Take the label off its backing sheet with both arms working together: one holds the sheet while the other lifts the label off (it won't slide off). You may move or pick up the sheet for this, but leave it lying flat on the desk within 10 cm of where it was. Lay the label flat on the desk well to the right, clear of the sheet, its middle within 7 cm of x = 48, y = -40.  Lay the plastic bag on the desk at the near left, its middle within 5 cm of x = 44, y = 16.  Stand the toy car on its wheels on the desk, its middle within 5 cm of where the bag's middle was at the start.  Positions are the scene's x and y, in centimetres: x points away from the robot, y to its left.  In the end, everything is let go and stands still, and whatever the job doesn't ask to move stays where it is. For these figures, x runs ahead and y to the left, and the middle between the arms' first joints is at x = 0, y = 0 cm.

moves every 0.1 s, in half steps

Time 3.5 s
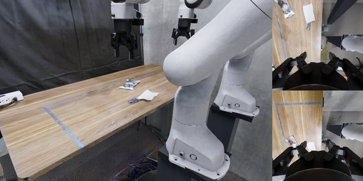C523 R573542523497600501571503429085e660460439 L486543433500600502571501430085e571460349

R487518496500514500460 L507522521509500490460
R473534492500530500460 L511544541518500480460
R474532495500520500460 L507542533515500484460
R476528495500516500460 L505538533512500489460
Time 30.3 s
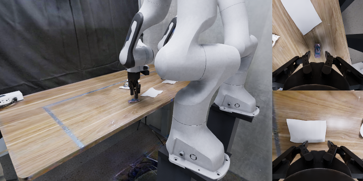C523 R558613573496600496439494421074e601470504 L496611482500600500540500408056e535463416

R503476497
R505480497
R504476499
R503476497
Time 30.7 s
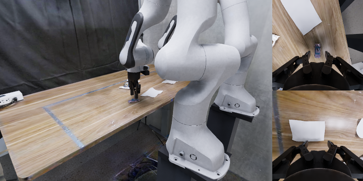C523 R558609573496600496439494421074e602468502 L496611481500600500540500409056e535463416

R502482499
R504482499
R504480499
R503484497
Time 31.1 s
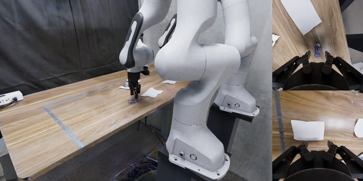C523 R558607574496600496439494421074e603466501 L496611481500600500540500409056e535463416

R503492497
R503498497
R504498501
R502496501
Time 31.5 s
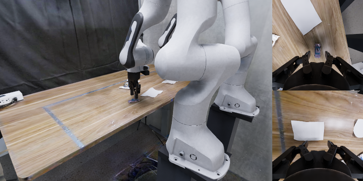C523 R559606573496600496439494421074e603466500 L496611481500600500540500409056e535463416

hold
hold
hold
hold
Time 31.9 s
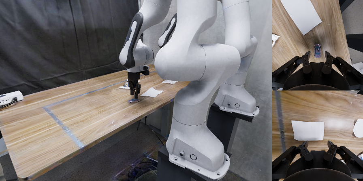C523 R559606573496600496439494421074e604466500 L496611481500600500540500409056e535463416

hold
hold
hold
R489498501502484501482 L500508500
R479498502502466501482 L498516499
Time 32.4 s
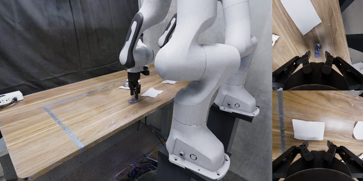C523 R557606573497600496446495416067e603466500 L496612481500600500540500409056e535464416

R465496505502462501484 L498524501
R464498508500462500493 L498526501
R462498510500462500500 L499522504
R458498509500462500500 L499518504
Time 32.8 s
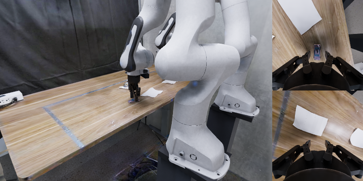C523 R550604574498600496473496404056e601468501 L496616481500600500540500409056e534466419

R452500507500462500500 L499514504500500500460
R450502508499460502500 L499510504500500500460
R449504510501460502500 L499506502500500500460
R451504511502462501500 L499502502500500500460
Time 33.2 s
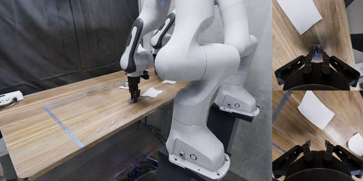C523 R540604575498600497503497400056e598471503 L496618481500600500540500409030e534467420

R450504508500462500500 L499502502500500500467
R448506508500462500500 L499502502500500500473
R451506511500462500500 L499502502500500500474
R452508509500462500500 L499502502500500500474
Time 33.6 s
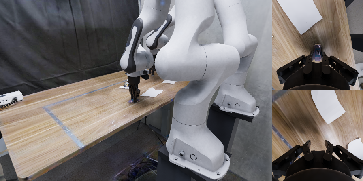C523 R531605576499600497528498404056e595474506 L496618481500600500540500409026e534467420

R450506508499462502500 L500494500
R450506508501462502500 L500486500
R452508509500462500500 L500466500
R450510508500462500500 L501450498
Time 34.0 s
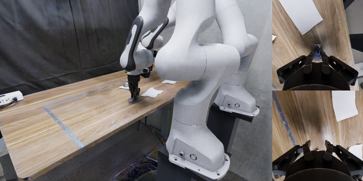C523 R521606577500600498554499416056e592479509 L496615482500600500540500409026e535466419

R447510510500462500500 L501434496
R450510508501462502500 L500428494
R471506506500478500500 L499454496
R471506506500478500500 L499462496
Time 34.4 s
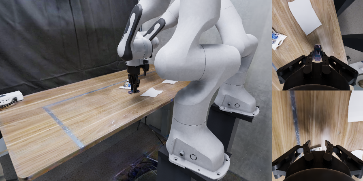C523 R511607578500600499575499434056e588484512 L496602482500600501540500409026e536459408

R464506508500468500500 L501466496
R465506505499478502500 L501466498
R471508506499480502500 L499480496
R475506507500476500500 L499502496
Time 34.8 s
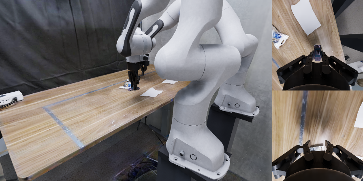C523 R506608579500600499586500449056e586488513 L496598482500600500541500409026e537458404

R465506505500476500500
R479506502500488500500
R484504504499490502500
R486504504499488502500
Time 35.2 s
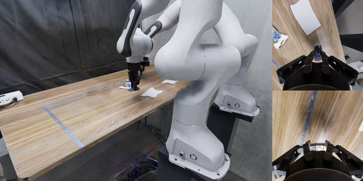C523 R501609580500600500591500459056e584491514 L496598482500600500540500409026e537458405

R480504503499488502500
R482506503500488500500
R485504502498488499500
R484504504498490499500
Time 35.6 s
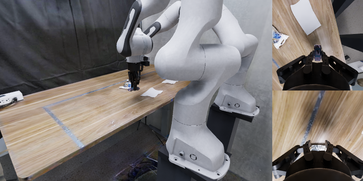C523 R498609580500600499594500467056e583493515 L496598482500600500540500409026e537458404

R487504502500492500500
R493504502
R496504499
hold
